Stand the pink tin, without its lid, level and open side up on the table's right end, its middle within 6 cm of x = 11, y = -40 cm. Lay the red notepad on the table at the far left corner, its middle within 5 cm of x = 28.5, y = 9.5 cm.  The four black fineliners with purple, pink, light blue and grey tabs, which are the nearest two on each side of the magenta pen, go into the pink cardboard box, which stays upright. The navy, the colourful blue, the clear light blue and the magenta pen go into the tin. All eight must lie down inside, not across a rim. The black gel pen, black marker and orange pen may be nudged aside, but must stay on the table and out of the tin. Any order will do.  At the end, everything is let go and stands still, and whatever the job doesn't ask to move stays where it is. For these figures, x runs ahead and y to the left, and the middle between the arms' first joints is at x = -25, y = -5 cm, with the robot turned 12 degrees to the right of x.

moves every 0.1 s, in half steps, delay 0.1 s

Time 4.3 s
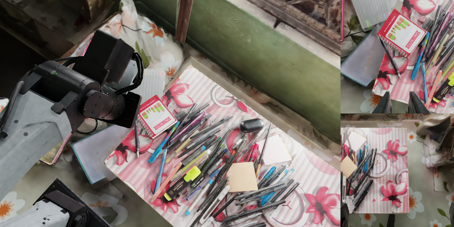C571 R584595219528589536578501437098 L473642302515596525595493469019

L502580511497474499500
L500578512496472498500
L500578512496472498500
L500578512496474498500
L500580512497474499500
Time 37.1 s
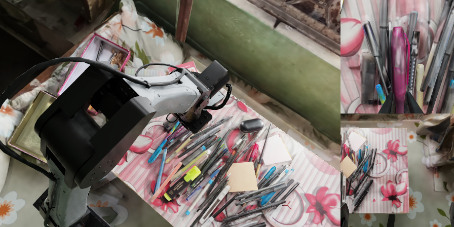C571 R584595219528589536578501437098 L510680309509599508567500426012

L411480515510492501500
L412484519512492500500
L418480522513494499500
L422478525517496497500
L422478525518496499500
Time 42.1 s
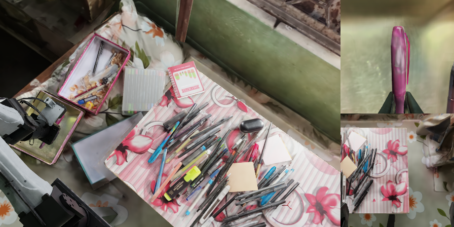C571 R584595219528589536578501437098 L392729320499594534586518453012

L500494507506500499500
L499494505506500499514
L500496507506500499513
L500496504506500499508
hold
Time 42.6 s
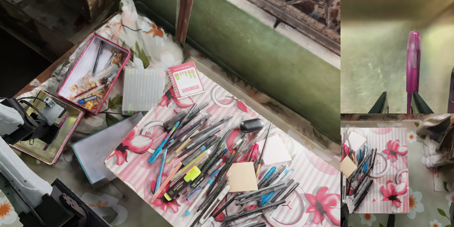C571 R584595219528589536578501437098 L393729320499594535586518453024

hold
hold
hold
hold
hold
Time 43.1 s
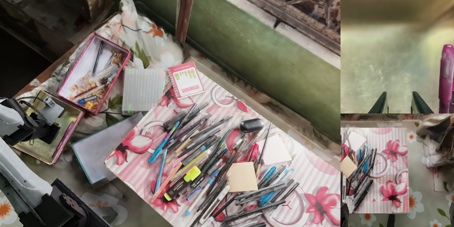C571 R584595219528589536578501437098 L393728321500593537586519453024

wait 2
L501472495501500502500
L505442488503500505500
L508406486507500508500
L500376500512500512500
L505380509512500512500
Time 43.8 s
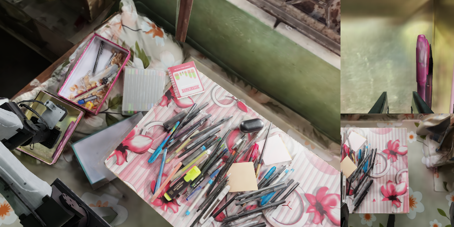C571 R584595219528589536578501437098 L396721316500593536587518453024

L523398507508500509500
L548426502502500503495
L566442501496500500495
L575452505493500500495
L572454509493498500500
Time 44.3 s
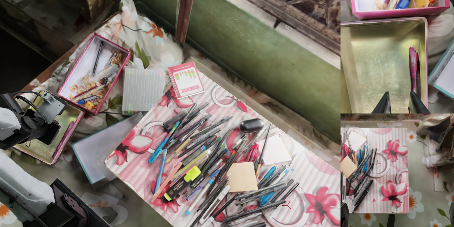C571 R584595219528589536578501437098 L404704316498591541585523453019

L571456507493496500500
L572458504491494501500
L571460502491492501500
L571460502491492501500
L570460501491490501500
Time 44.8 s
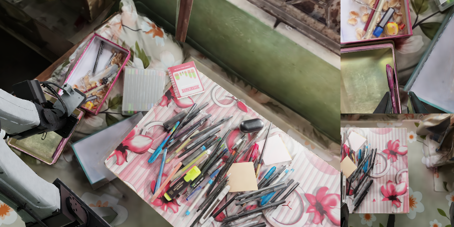C571 R584595219528589536578501437098 L420696318501593538584520449018

L572460500491490501500
L572460500491492501500
L571462498491492501500
L569460499491490501500
L569456506492490502500
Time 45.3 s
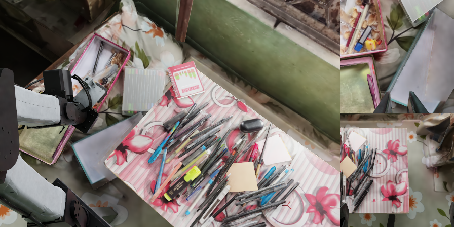C571 R584595219528589536578501437098 L437690318503594533583515447018

L570452512495490503500
L569450515497490502500
L570454512495490503500
L571456510494490501500
L573458510494492501500
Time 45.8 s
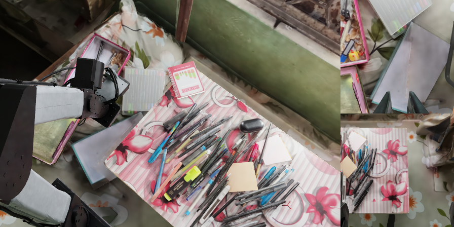C571 R584595219528589536578501437098 L453684320505596528583512445018

L573460510497492502500
L575464509497492502500
L577468508495492503500
L577476508494492501500
L576484507492492502500
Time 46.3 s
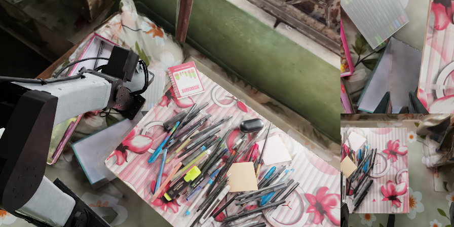C571 R584595219528589536578501437098 L471678322508596525583507444018

L576490504493492504500
L579490505493494504500
L580492506495494503500
L578492507495494503500
L578496507495494503500
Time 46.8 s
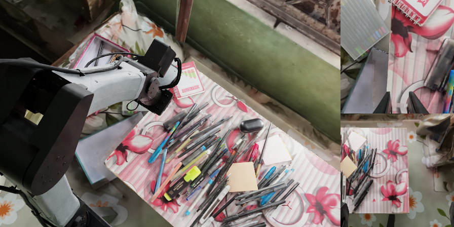C571 R584595219528589536578501437098 L488677323510597520583503444018

L581496508495496503500
L583500507494496501500
L579500505494496501500
L554500501495496503500
L543506498496496505500
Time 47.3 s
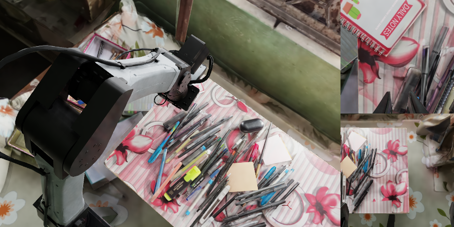C571 R584595219528589536578501437098 L505678325511598517583500444018

L537510499498496504500
L539512500
L538510501
L529504502499500503500
L523504503
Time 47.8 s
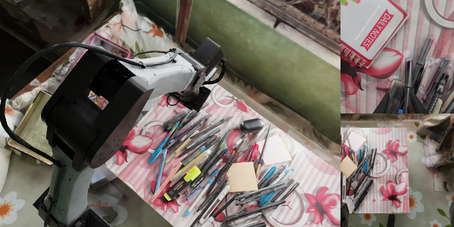C571 R584595219528589536578501437098 L512681325511598514583499445018

L516506504
L517510502
L517510502
L520510502
L521508504
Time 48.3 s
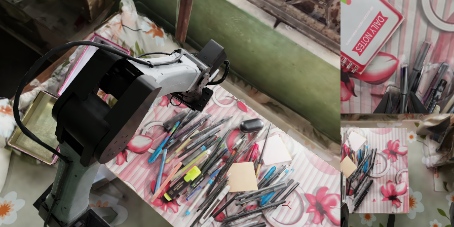C571 R584595219528589536578501437098 L513683325510599513583498445018

L520502507
L517498506
L516494507507500500500
L514492508507500500500
L513492506
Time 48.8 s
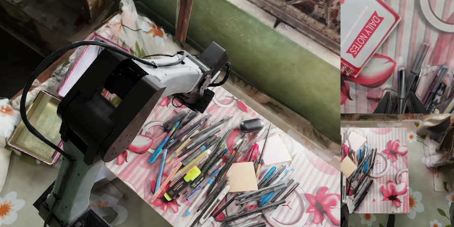C571 R584595219528589536578501437098 L514685324510599512583498445018

L512494505
L510494506
L506494506
L500498507
L496500505
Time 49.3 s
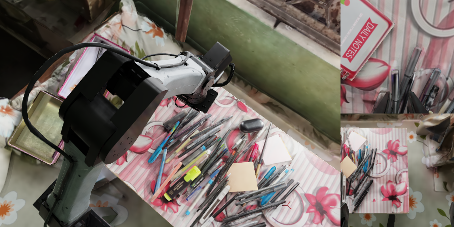C571 R584595219528589536578501437098 L517684325511598514583499444018

L497502502
hold
hold
hold
L498514501497500502500
L497526502495500503500
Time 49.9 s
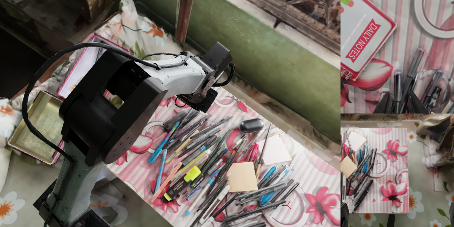C571 R584595219528589536578501437098 L516684325510598515583500445018

L497524502495500503500
L495524499495502503500
L499518498495502503500
L500518500
L499512498
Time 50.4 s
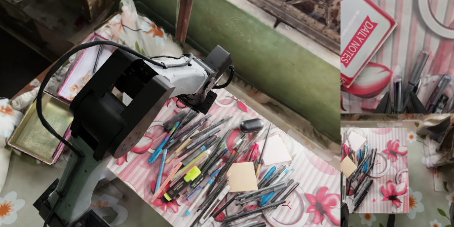C571 R584595219528589536578501437098 L516689325508599513583500445018

L497514495
L498514497497502502500
L498518497
L498516497495502503500
L498514497
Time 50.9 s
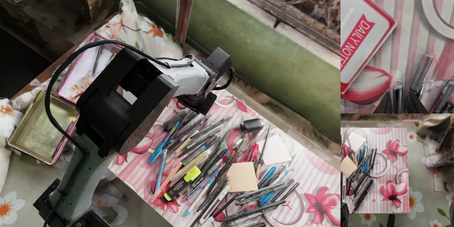C571 R584595219528589536578501437098 L516692325506599511583501445018

L499506498
L496504498
L496502498
L497502495
L497502495498502501495
L497502495498502501495
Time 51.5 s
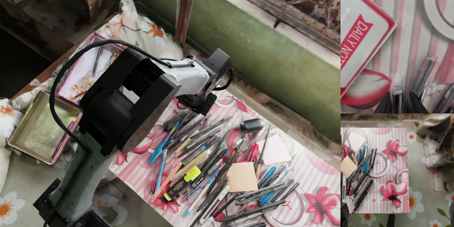C571 R584595219528589536578501437098 L516693325506599511583501445017

L495502496497502502495
L495502496498502501495
L498500497498502501495
L498500497497502499495
L498500497497500499495
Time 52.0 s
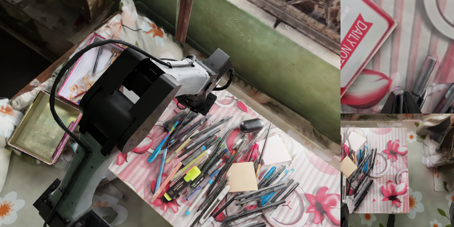C571 R584595219528589536578501437098 L516693325506599510583501444009

L499500498498500501495
L499500498500500500508
hold
hold
hold
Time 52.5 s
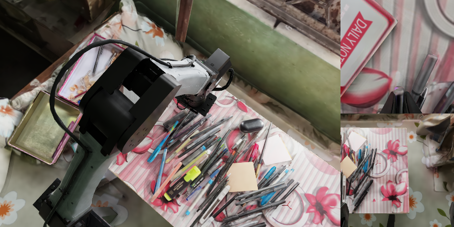C571 R584595219528589536578501437098 L516693325506599510583501444010

L500474500502500496500
L500446500508500493500
L495418503512500488500
L497388511517500485500
L484390532518498487500
L464412549516496491500
L438450553510494501500
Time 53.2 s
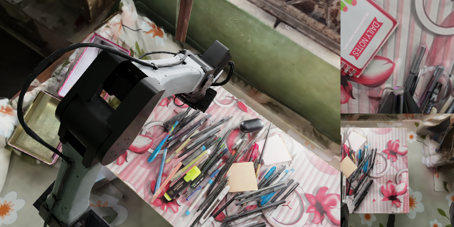C571 R584595219528589536578501437098 L515681326510598516583500444010

L424476552504496507500
L427484550503498510500
L431482552505500509500
L434484557508500509500
L434490562508498509500
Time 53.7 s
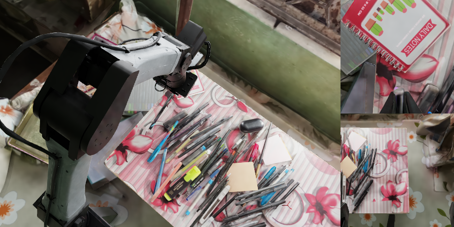C571 R584595219528589536578501437098 L501679335506599516585503447010

L432500563508498509500
L431510561508498509500
L431520557508500509500
L435522559508500509500
L438524564511500507500
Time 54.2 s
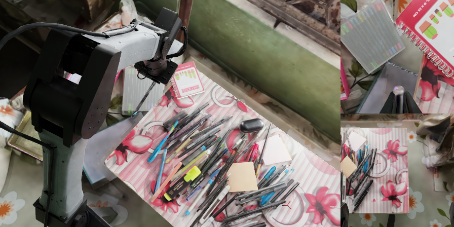C571 R584595219528589536578501437098 L487681345501598517586508450010

L440524568513498506500
L439528566515498505500
L442528567515498505500
L443530568516500504500
L444530570517500506500
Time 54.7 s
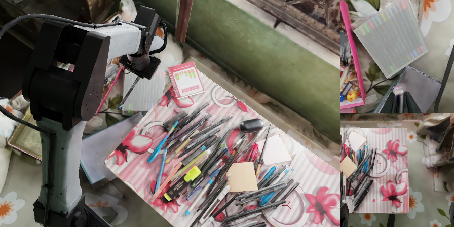C571 R584595219528589536578501437098 L474688353497598519587512452010

L444532570517500506500
L442532571517498506500
L441532569516498504500
L439530570516498504500
L438530569516498504500
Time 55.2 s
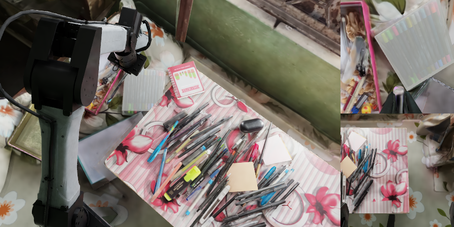C571 R584595219528589536578501437098 L463697363494597524587517454010

L438530569516498504500
L440532568516498504500
L441534565516498507500
L444540563515498505500
L448546558513498506500
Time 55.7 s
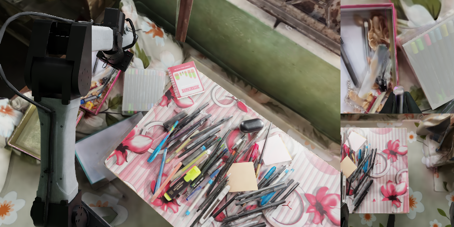C571 R584595219528589536578501437098 L451706372492596528588520457010

L456556551509500504500
L463558543507500505500
L474542531506500503500
L480536526505500501500
L485528525505500501500
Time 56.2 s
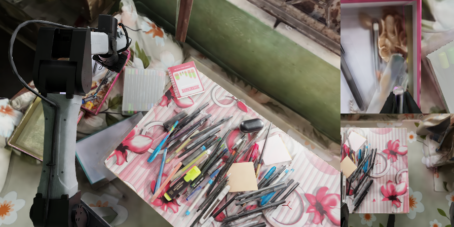C571 R584595219528589536578501437098 L444719377490595529587522457010

L487526529507500500500
L485526522505498501500
L487522517
L490516518
L489512516
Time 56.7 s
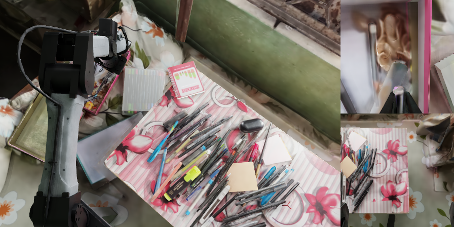C571 R584595219528589536578501437098 L443725379490595529587522457010

L488512519
L487514517
L487516517
L489512516
L491504517
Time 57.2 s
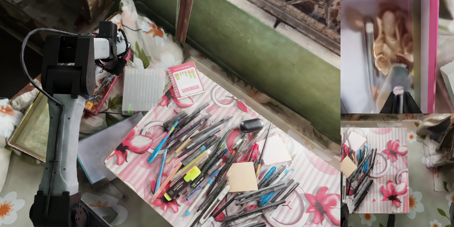C571 R584595219528589536578501437098 L442728379490595528587522457010

L492498518
L492494518506498499500
L492496518506498499500
L492498514
L493500509
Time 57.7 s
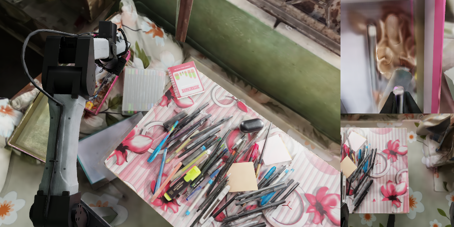C571 R584595219528589536578501437098 L442728381490595530587523457010

L496502505503500501515
L499500503501500502515
L501500502501500502509
hold
hold
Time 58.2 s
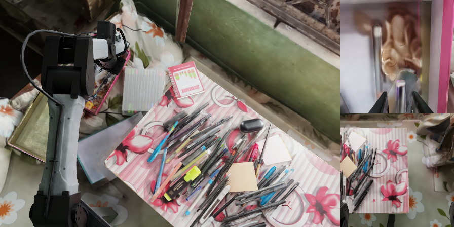C571 R584595219528589536578501437098 L441729381489595531588524458024

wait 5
L507472496
L510446494502500499500
L517412485503500498500
L522370494508500498500
L531350505514500496500
L538352506517502497500
L540380481510502497495
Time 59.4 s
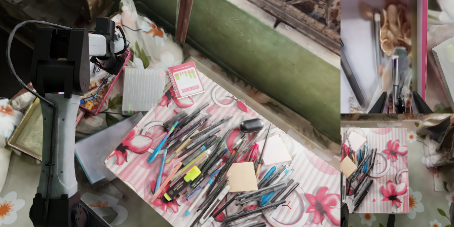C571 R584595219528589536578501437098 L443717376489595530587523457024

L540408461502500496495
L540426446499500494495
L542430441497500495500
L543428440499500494500
L546426443500502493500
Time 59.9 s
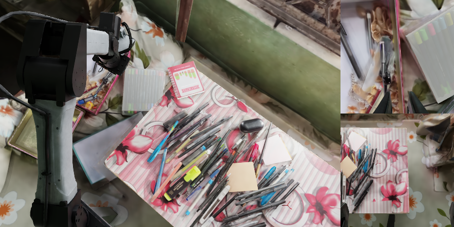C571 R584595219528589536578501437098 L450704367491595529586522454018

L546426440499502491500
L545428439498502492500
L546430436498500492500
L547434433495500491500
L546436429495500491500
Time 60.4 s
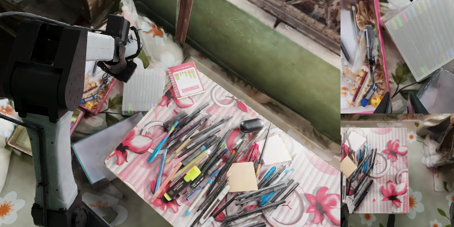C571 R584595219528589536578501437098 L457694355493596527585520451018

L545438427494502490500
L545440423494502490500
L545442423492502491500
L546446420492500491500
L546450417492500491500
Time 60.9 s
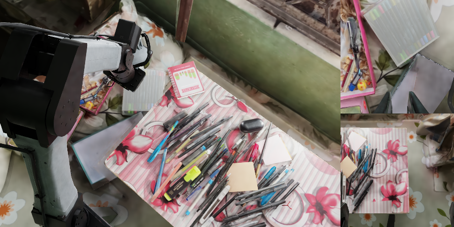C571 R584595219528589536578501437098 L466685343497597525584516448018

L545456411490500492500
L543460412489500490500
L543466412489500490500
L542470410489500490500
L543478407489500490500
